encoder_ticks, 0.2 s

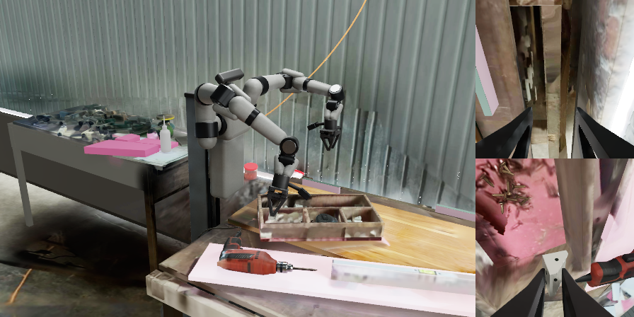R joints -102 38 -114 -74 109 66 9, 424 -344 112, -6 -36 -93, 35 -88 32, 14. L joints -62 80 -49 -107 -38 -77 -54, 399 303 158, 5 0 -100, 8 100 1, 39. Torso joints 560. Base. Camera 1028 -1626 827, -47 81 -34, 86 50 0
888,2475,746,1210,3283,2798,2150,14,1340,2959,1486,836,1616,1175,1431,39,560,0,0,2048

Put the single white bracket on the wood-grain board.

828,2457,740,1200,3302,2829,2127,0,1340,2959,1486,836,1616,1175,1431,40,560,0,0,2048
